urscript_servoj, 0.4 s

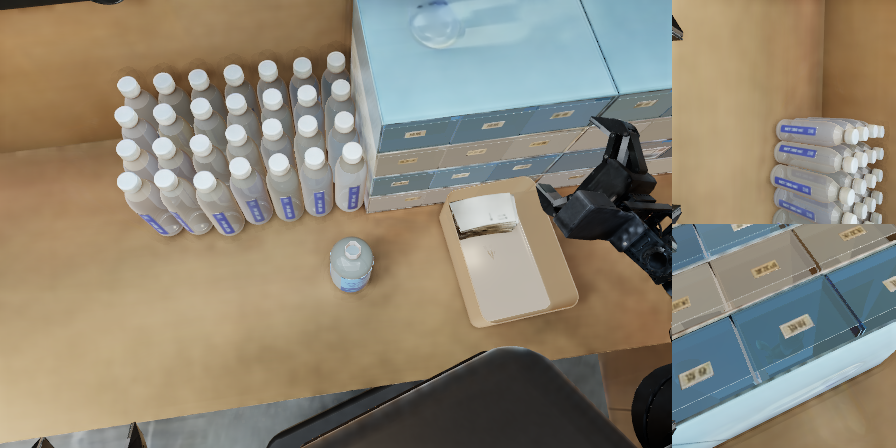R joints 65 -31 -38 -155 14 28 12, 324 -403 274, 93 -7 -36, 28 -51 81, 107. L joints 56 11 42 -160 27 51 -28, 255 320 204, 78 -24 -57, -28 -96 3, 107. Camera 165 22 844, 31 -14 -94, -42 -91 0
servoj([1.1301, -0.5473, -0.6595, -2.7040, 0.2468, 0.4947, 0.2155]) # right
rq_move(0) # right
servoj([0.9850, 0.1880, 0.7333, -2.7949, 0.4787, 0.8844, -0.4939]) # left
rq_move(0) # left

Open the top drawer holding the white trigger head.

servoj([1.2525, -0.7999, -0.6171, -2.6498, 0.5621, 0.2716, 0.0128]) # right
